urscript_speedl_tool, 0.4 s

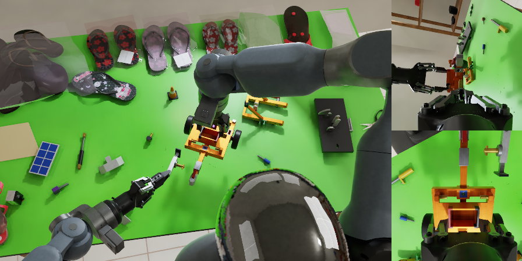R 43 1034 502, 0 100 0, -94 0 33, 54. L -77 1020 370, 73 24 64, -9 96 -26, 12. Camera 1206, 0 90 44, 100 0 0

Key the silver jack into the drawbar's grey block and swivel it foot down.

speedl(in_tool([0.000, 0.000, 0.000, 0.00, 0.00, 0.00]), a=5) # right
rq_move(222) # right
speedl(in_tool([0.016, 0.001, 0.020, 0.00, 0.00, 0.00]), a=5) # left
rq_move(255) # left
